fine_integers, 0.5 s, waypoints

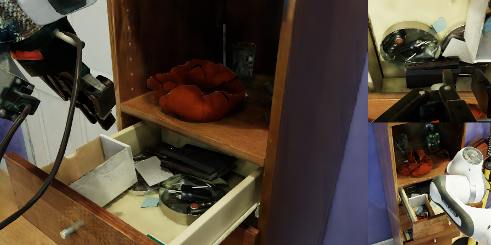R 423 -24 84, 48 8 -87, -11 99 3, 24. Camera 183 -435 306, 63 64 -45, 71 -70 0
42322,-2437,8439,-1323,26321,749,2411

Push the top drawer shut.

30427,-3887,-976,-1364,27935,316,0
